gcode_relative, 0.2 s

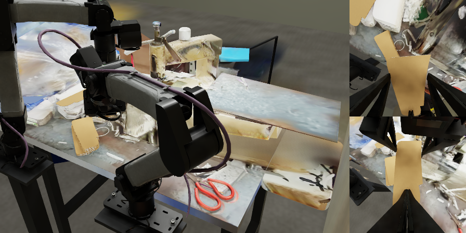R 138 -31 190, 56 44 -70, 63 -78 1, 0. L 229 35 187, 8 9 -99, 55 -83 -3, 69. Camera -453 -579 677, 73 41 -55, 49 -87 0

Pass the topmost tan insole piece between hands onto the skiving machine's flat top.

T1 G91 G1 X-0.5 Y0.2 Z0.1
T2 G91 G1 X0.0 Y0.0 Z0.0 A0.0 B0.0 C0.0 S64.4
